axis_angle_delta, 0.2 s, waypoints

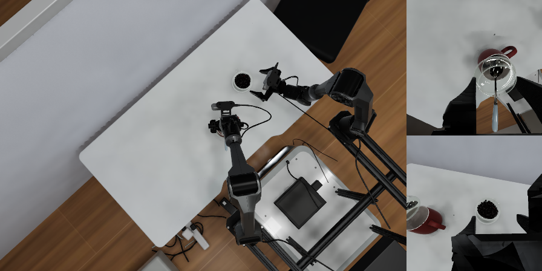R 398 -178 133, 74 27 -61, 34 -94 0, 99. L 354 72 144, 1 0 -100, -65 -76 0, 76. Camera 314 236 1364, 6 -6 -100, -68 -73 0

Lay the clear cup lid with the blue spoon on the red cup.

right position: 0.0 0.0 0.0; rotation: 0.30 0.88 -0.36 0.1; gripper: 10.0
left position: -0.4 -0.2 -0.1; rotation: 0.11 0.83 0.55 0.2; gripper: 3.6
